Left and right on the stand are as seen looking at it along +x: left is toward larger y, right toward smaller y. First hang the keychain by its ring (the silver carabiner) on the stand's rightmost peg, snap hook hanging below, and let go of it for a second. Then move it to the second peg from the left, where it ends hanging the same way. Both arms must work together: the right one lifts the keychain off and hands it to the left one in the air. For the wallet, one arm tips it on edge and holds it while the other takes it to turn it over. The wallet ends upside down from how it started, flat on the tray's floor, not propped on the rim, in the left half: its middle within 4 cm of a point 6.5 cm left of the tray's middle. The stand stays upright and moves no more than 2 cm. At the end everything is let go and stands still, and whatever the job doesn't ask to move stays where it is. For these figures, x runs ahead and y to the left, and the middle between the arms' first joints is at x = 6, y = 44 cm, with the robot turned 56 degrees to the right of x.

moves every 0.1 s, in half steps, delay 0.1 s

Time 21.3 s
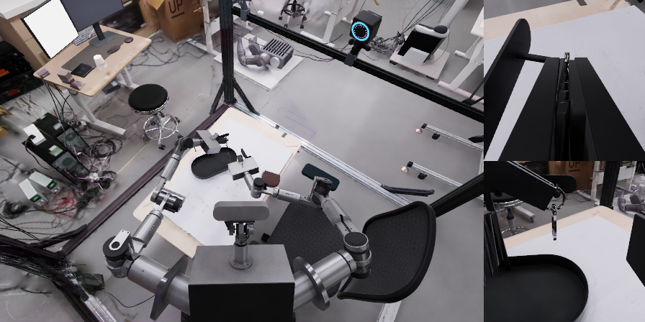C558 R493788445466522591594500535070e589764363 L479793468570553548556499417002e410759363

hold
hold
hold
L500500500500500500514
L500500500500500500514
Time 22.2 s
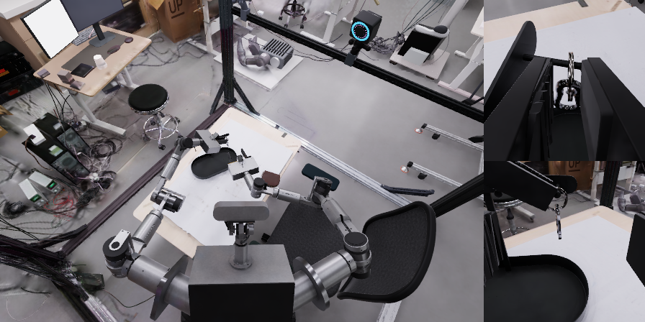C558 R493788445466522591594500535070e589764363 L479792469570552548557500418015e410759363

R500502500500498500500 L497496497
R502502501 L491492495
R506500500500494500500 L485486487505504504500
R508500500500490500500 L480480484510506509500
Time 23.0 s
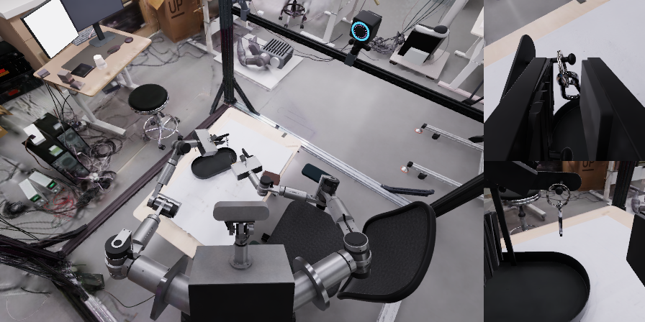C558 R495788445457523588590501543070e597762364 L476788464568552552543529415015e404766359

R508500500500494500500 L510512480563532548500
R506500502501496498500 L509512482563532548500
L507516483564532546500
L506516487566532544500
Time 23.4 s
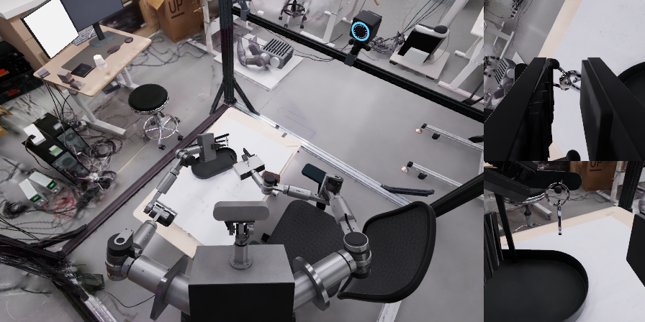C558 R497788445454523586588500547070e601761365 L477789461563548561505576435015e399773353

L503526490569528543513
L502530494570526539513
L502536494570526539515
L501536498570526537512
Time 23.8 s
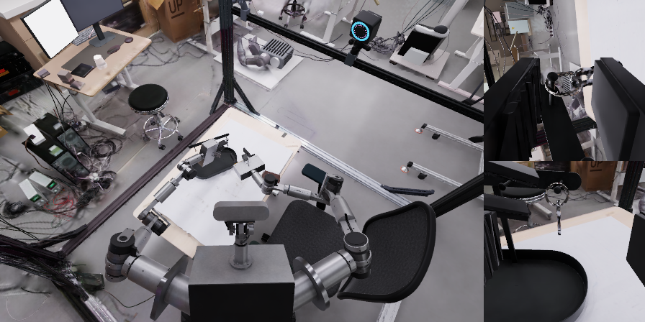C558 R497788445454523586588500547070e601761365 L478792460565532569468594487032e392778348

L502532501569522541512
L499530502570518546509
L508522500569518548508
L512518503568514551506
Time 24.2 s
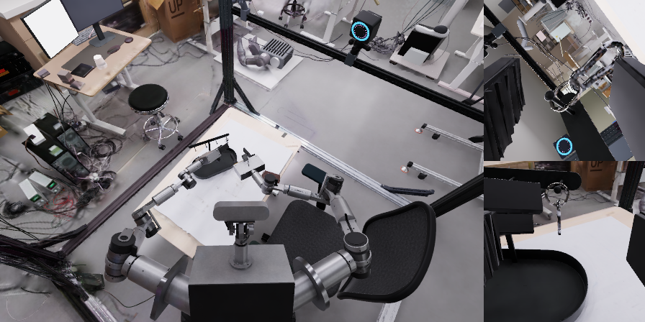C558 R497788445454523586588500548070e601761365 L479798460569514571443572540050e388777348

L511510505563510548505
L512508503555508541500
L508506502538504528500
L508504500522502517500
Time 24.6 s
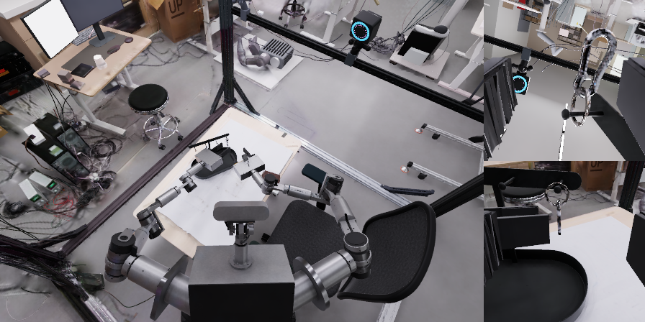C558 R497788445454523586588500548070e601761365 L480800462570506571430525567057e392778347

L504502499510502507500
hold
hold
hold
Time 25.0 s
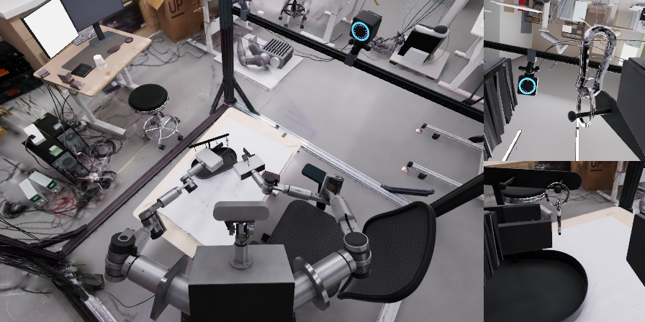C558 R497788445454523586588500548070e601761365 L480801462570505571429516569057e395779347

hold
L505500506
L507500512
L514498523
L518498530
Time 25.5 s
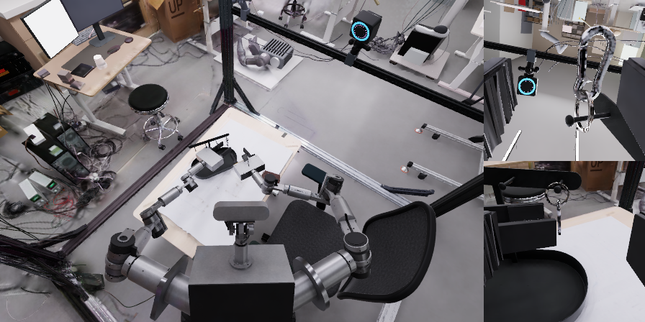C558 R497788445454523586588500548070e601761365 L481801464570505571430516569057e397777349

L521498527
L522498523
L517500513497500497495
L510498507495500494495
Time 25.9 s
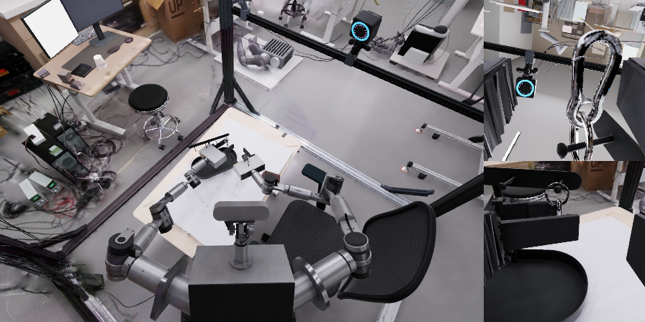C558 R497788445454523586588500548070e601761365 L485801469571505571430517569056e407773353

L502502501487500488493
L498502493480500482493
L498500493484500485493
L495502496489498488493
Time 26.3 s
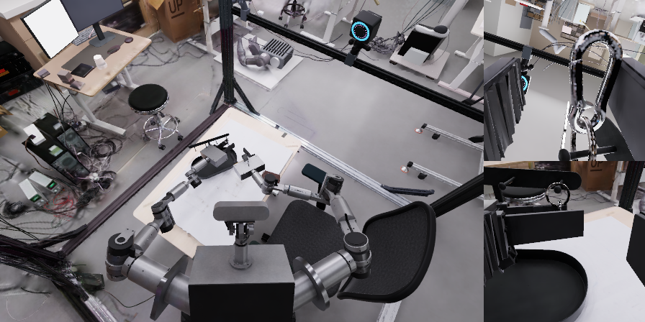C558 R497788445454523586588500548070e601761365 L486801469571505570432530567046e409772353

L499500498495500494493
L501502498499500498493
L500500500500500500493
L500500500500500500493
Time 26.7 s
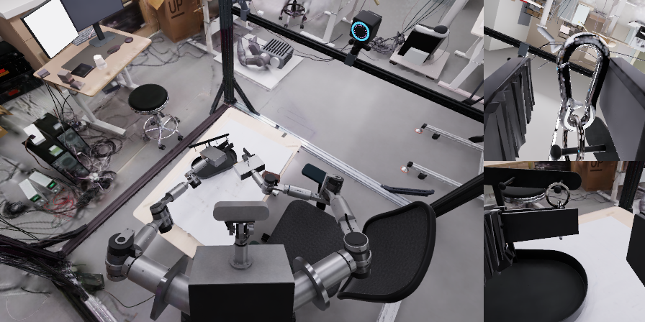C558 R497788445454523586588500548070e601761365 L486801469571505570433536565036e407772353

L498500499500500500493
L500500500500500500493
L500500500500500500493
L500500500500500500493
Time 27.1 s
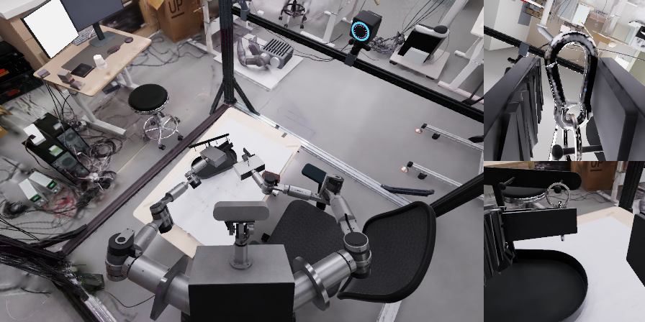C558 R497788445454523586588500548070e601761365 L485801469571505570433536565026e407772353

L500500500500500500493
L500500500500500500493
L500500500500500500493
L500500500500500500493
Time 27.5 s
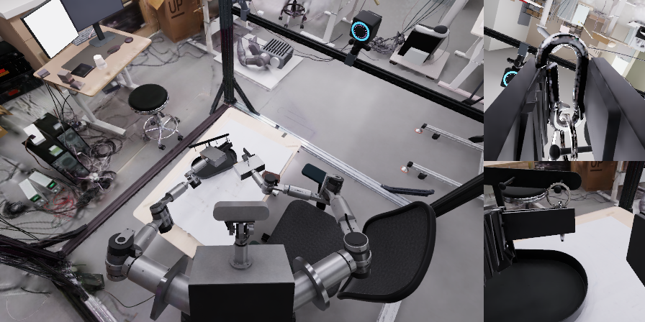C558 R497788445454523586588500548070e601761365 L485801469571505570433536565018e407772353

L500500500500500500495
L500500500500500500495
L500500500500500500506
hold
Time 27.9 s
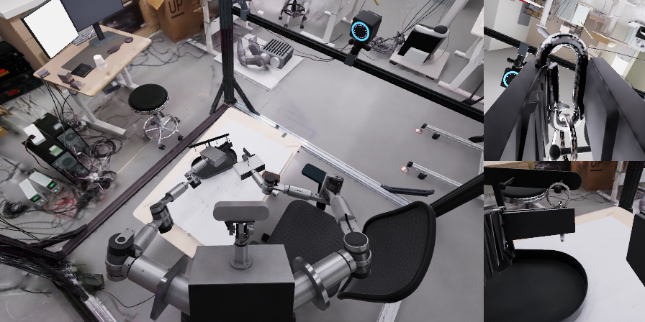C558 R497788445454523586588500548070e601761365 L485801469571505570433536565018e407772353

hold
hold
R499502502501500502500 L501498498494500492500
R499502504 L503496497486502485500
R496504505505496504495 L504492495474504474500
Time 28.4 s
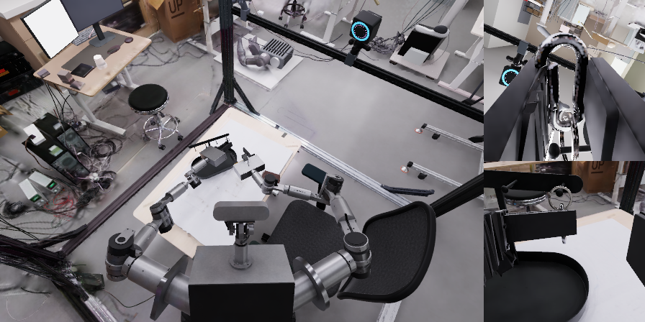C558 R497788445453522586588500548070e601761365 L486801468571504570435541564018e407772353

R495506509509494505495 L504490493466504465500
R499510512509494505493 L505488491461504461500
R496510513508494507493 L505488491459506461500
R496510513508496507493 L505488491461510463500
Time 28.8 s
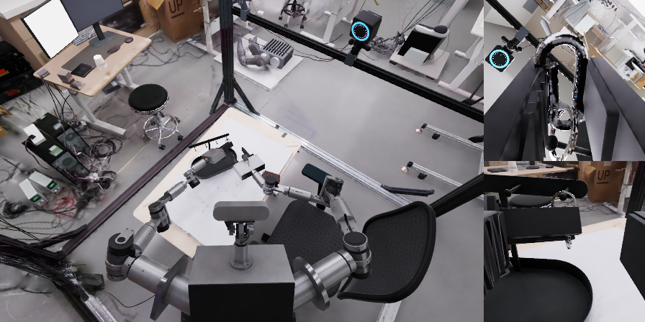C558 R496789447449515585586500552062e602764363 L487799466574503567452572550018e406771354

R497510512511494505493 L505488491460510465500
R495510509511494505493 L502486494458510467500
R497512512509496505493 L502484494458510467500
R496508507505496504493 L502486494459506469500
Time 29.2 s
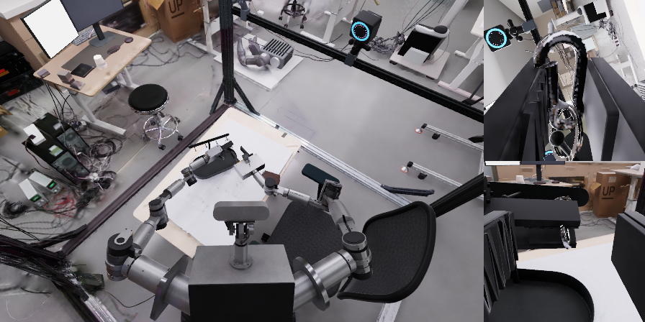C558 R495790450445506583583500555052e601769360 L488795464580501560480595525018e406769355

R498506506503496503493 L502488494460506467500
R499502502502498501493 L502490494468504474500e503496503
R502504501500500500493 L503494497479502486500e489498503
R500502500500500500493 L501494496490502491500
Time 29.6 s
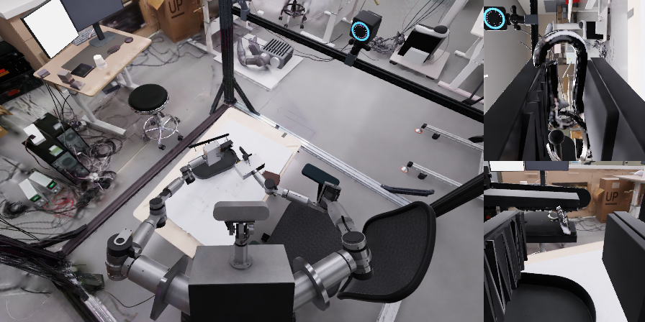C558 R494791451443503582582500557041e600771358 L489793463582500557500600500018e406767356

R500500500500500500493
R500500500500500500493
R500502500500500500493
R500500500500500500493
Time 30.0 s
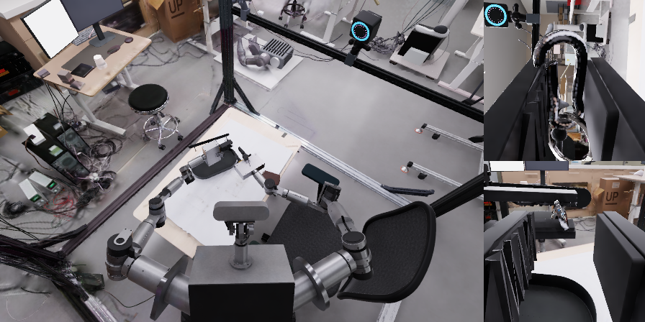C558 R494791451443503582582500557031e600771358 L488793463582500557503600497018e406767356

hold
hold
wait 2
R496500505505500489500
R491500510511498476500
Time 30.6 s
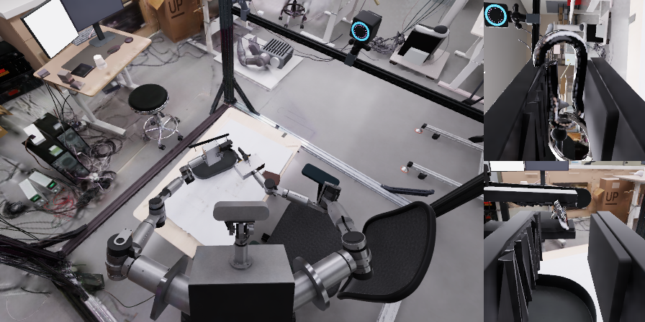C558 R494792451443504582582498557026e600770359 L488793463582500557503600497018e406767356

R484496520519498464500
R479496527524498455500
R478494527515498471500
R482494524505498489500
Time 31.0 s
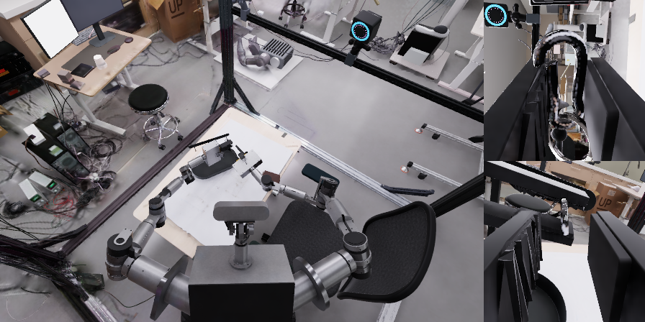C558 R491792455444508582577470556026e596765363 L488793463582500557503600497018e406767356

R487498515
R493500510
R496500505500500500474
R499500502500500500474
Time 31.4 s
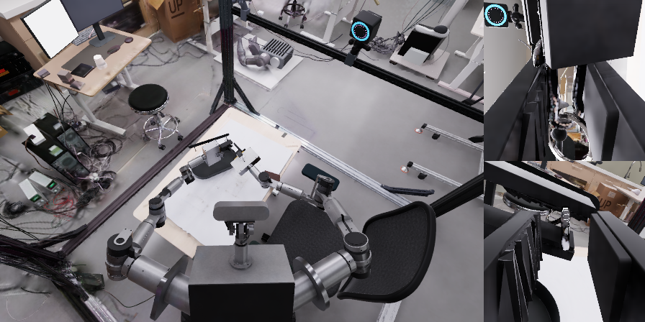C558 R489792458444509582576466556015e592763363 L488793463582500557503600497018e406767356

hold
hold
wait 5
L500500500500500500522
L500500500500500500522
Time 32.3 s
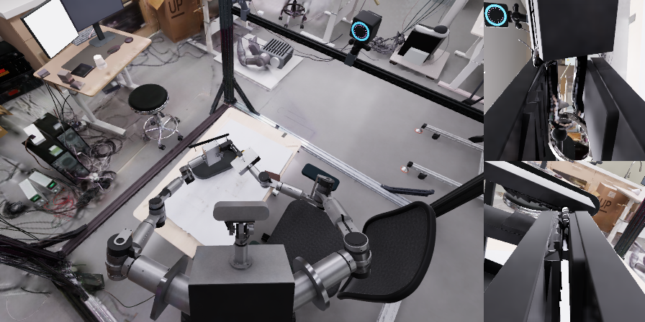C558 R489792458444509582576466556004e592763363 L488793463582500557503600497025e406767356

L500500500500500500506
hold
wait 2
L493500496
L488500492
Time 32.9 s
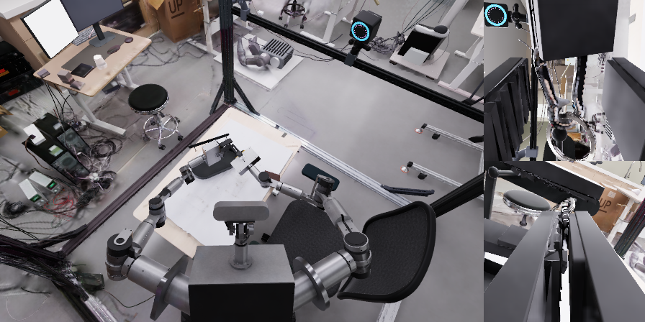C558 R489792458444509582576466556004e592763363 L488792463582499557503600497040e404768356

L472500483
R498500499499500502497 L461502478
R499498498491502516497 L455502474
R501498498481504528497 L458502473
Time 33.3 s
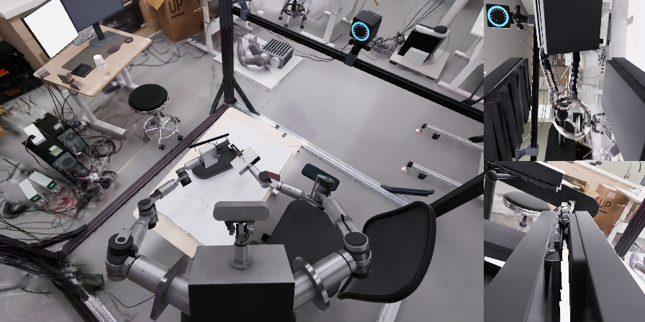C558 R489791459444508582577469556004e591763363 L483792459582499557503600497040e393769355

R502496494478504533497 L468500480
R500490492477504535497 L479500487
R504486487483502522497 L491500495
R508480481493500510497
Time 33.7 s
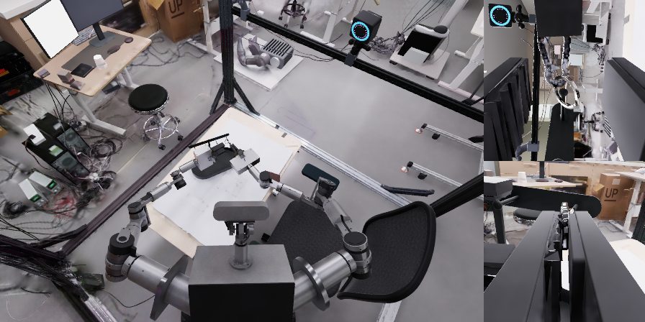C558 R488790457444508582582496557004e593766362 L477792455582499557503600497040e383770352

R508474481
R507474483
R505480491
R503484497
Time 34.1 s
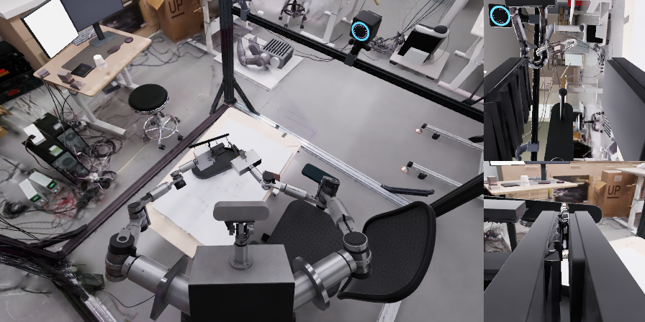C558 R490785453443508582582500557004e597764363 L477792455582499557503600497040e383770352

R501492498
hold
hold
hold
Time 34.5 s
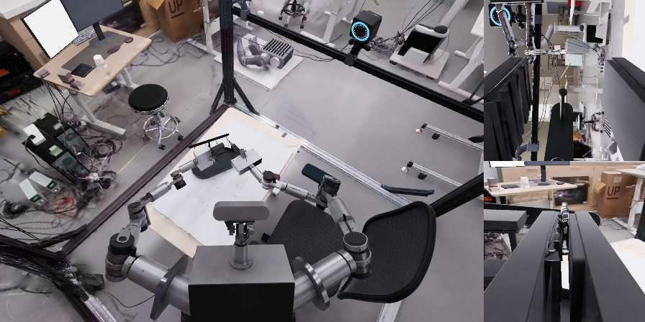C558 R490784453444508582582500557004e598763364 L477792455582499557503600497040e383770352

hold
R504498495 L497500491493500496500
R506498487 L494500479484500491500
R510498474 L487500461469500478489
R513496462 L482500447458500467489
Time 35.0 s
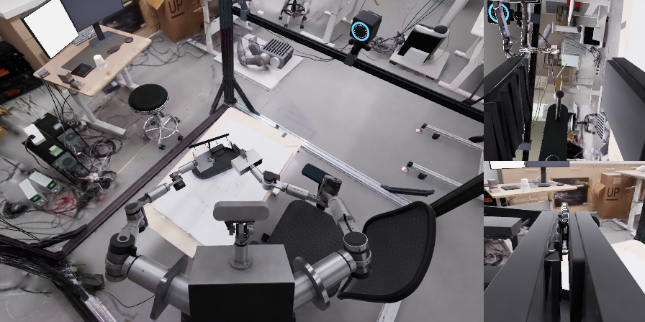C558 R491782451444508582582500557004e600763364 L477792452582500557508599488036e379771350

R504494459497498497497 L476500441448500456490
R492492458495496496497 L472496440443498446492
R474486461495494496497 L470492445447496440500
R460488465493492494497 L470492454450496435500
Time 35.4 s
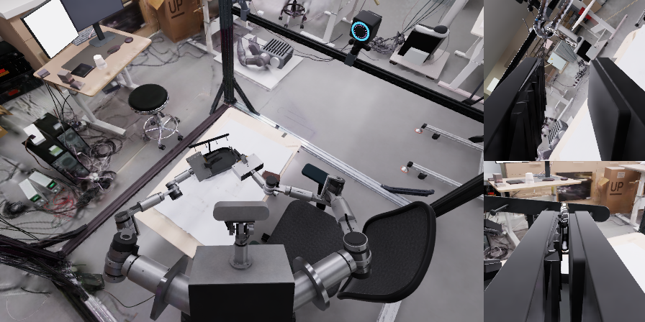C558 R490782442442511581581500558004e603762364 L471790440581492559541578453023e369776341

R451486467493492494497 L471492458451494433500
R449484468491490495497 L473492459450494435500
R452484471491490495497 L473492465455496441500
R459484475495494494497 L476494470461496449500
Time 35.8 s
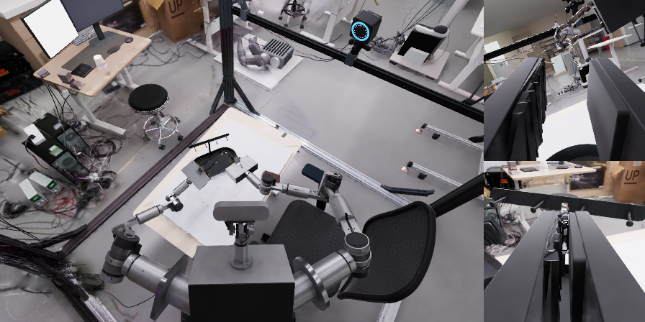C558 R481780435438519576578500563004e599757367 L465788432571478567571529435023e367783330

R470490481497496497497 L485496479475496465500e505528456
R481494488496496499497 L492498485485498479500e508520467
R493498496 L495500494493500490500
L496500499
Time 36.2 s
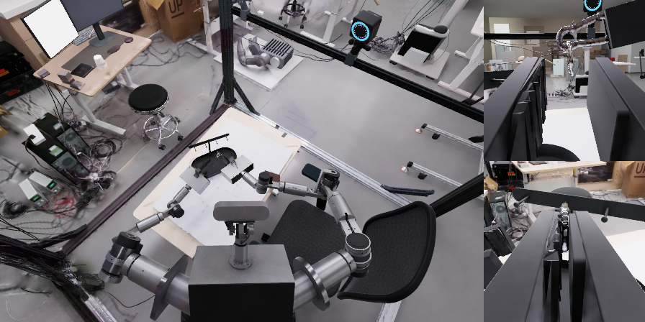C558 R476778432436522574576501565004e595753369 L462787428564474573575501434023e367788322

hold
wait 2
L507498506
L511496512
L521492521
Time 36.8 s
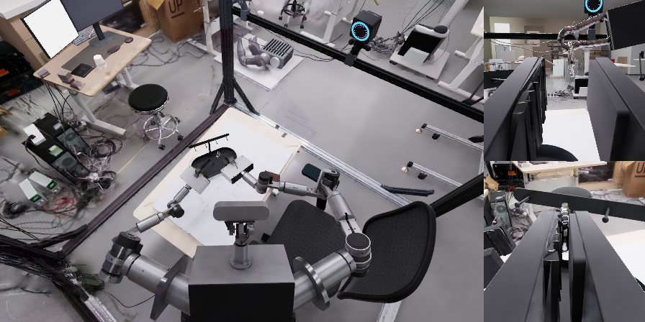C558 R476778432436523573576501566004e595753369 L462786429563474573575500434023e368788323

L529490529
L528488527
L522488523
L514492517
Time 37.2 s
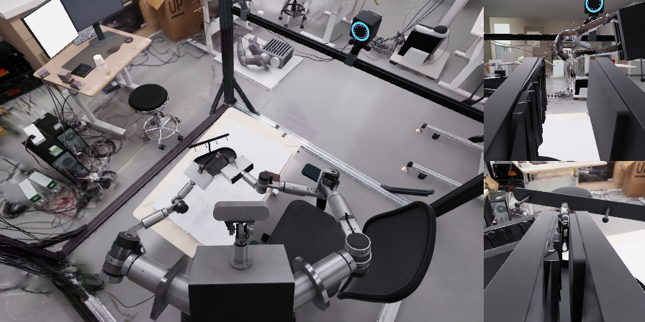C558 R476778432436523573576501566004e595753369 L467784434563474573575500434023e373788327

L508494509
L503498503500500500477
L502500501500500500477
hold
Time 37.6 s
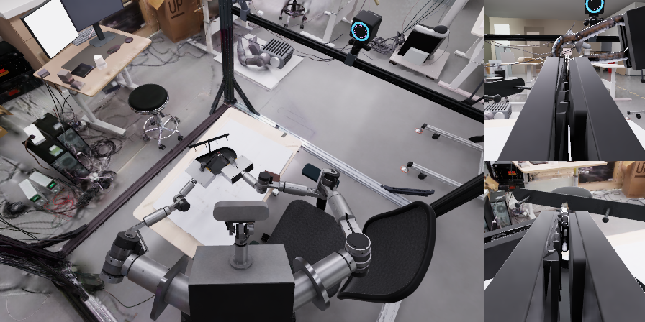C558 R476778432436523573576501566004e595753369 L469784436563474573575500434002e375788328

hold
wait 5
L500500500500500500514
L500500500500500500510
hold
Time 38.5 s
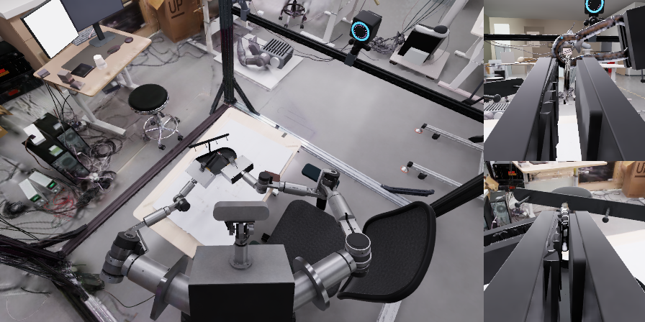C558 R476778432436523573576501566004e595753369 L469784436563474573575500434011e375788328

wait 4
L499500502
L501500502
L503498503
L503498503
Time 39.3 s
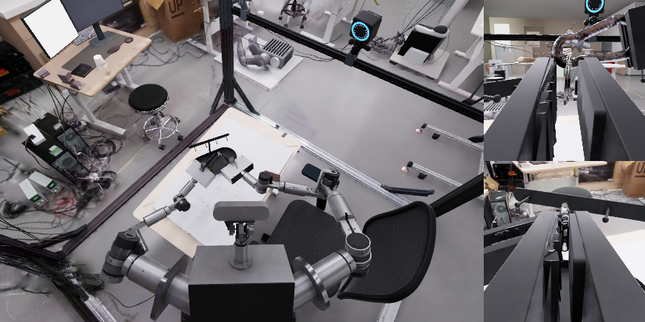C558 R476778432436523573576501566004e595753369 L469784436563474573575500434012e375788329

L501500502500500500488
L499500502500500500488
hold
hold
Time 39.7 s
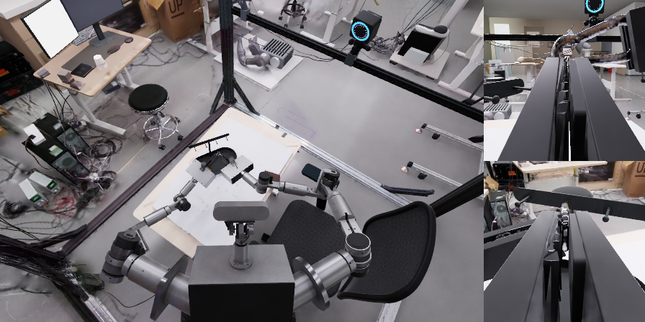C558 R476778432436523573576501566004e595753369 L469783436563474573575500434002e375788329

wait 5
R500500500500500500522
R500500500500500500522
R500500500500500500508
hold
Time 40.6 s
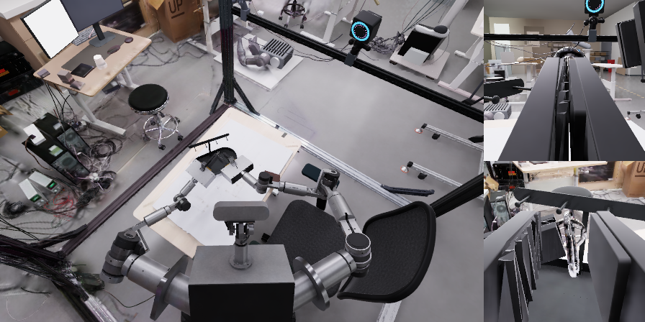C558 R476778432436523573576501566026e595753369 L469784436563474573575500434002e375788329

hold
hold
R504498495
R509496490
R509496482500502500500 L498502501496500505499
